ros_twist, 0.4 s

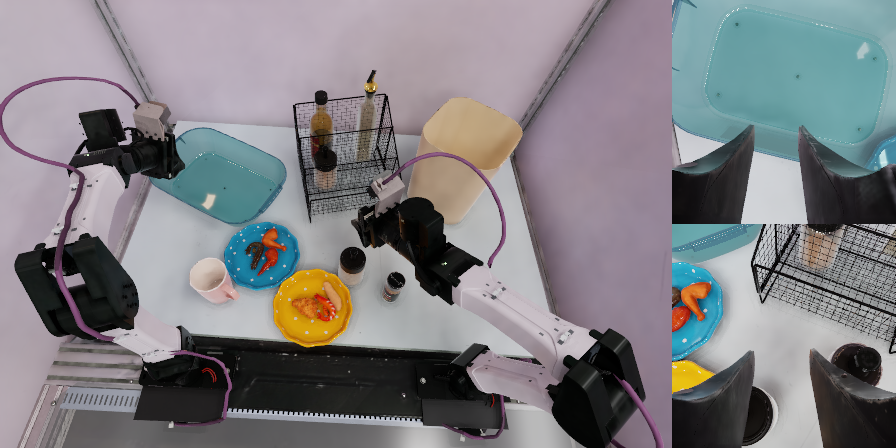R 301 -64 208, 74 58 -33, 62 -79 -1, 39. L 431 386 206, 78 -20 -59, -24 -97 1, 31. Camera -114 -8 864, 51 0 -86, 4 -100 2

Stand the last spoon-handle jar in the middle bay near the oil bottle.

right_twist: {linear: {x: -0.080, y: -0.021, z: -0.012}, angular: {x: -0.02, y: 0.03, z: 0.09}}
right_gripper: {position: 0.040}
left_twist: {linear: {x: 0.000, y: 0.000, z: 0.000}, angular: {x: 0.00, y: 0.00, z: 0.00}}
left_gripper: {position: 0.029}
